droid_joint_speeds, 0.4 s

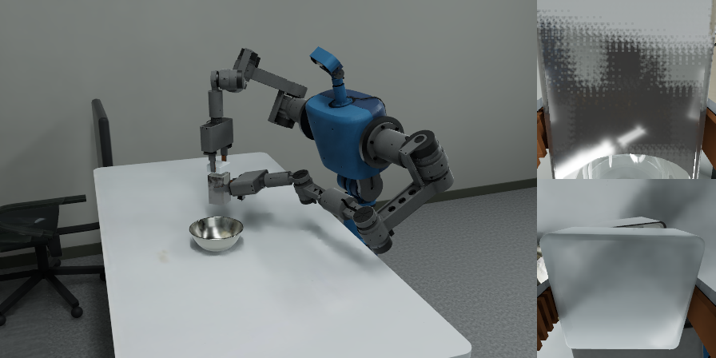R joints 40 88 -57 -70 -103 -66, 471 -168 206, -1 1 -100, -84 -54 1, 59. L joints 16 97 -81 13 40 106, 464 -160 133, 63 -74 -25, 77 64 1, 60. Base. Head -14 45. Camera 1197 1521 826, -45 -83 -34, -88 48 0

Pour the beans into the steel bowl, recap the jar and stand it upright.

[0.25, 0.11, 0.14, 0.20, -0.15, 0.02, 0.74, 0.00, 0.00, 0.00, 0.00, 0.00, 0.00, 0.73, 0.000, 0.000, 0.000, 0.00, 0.00]
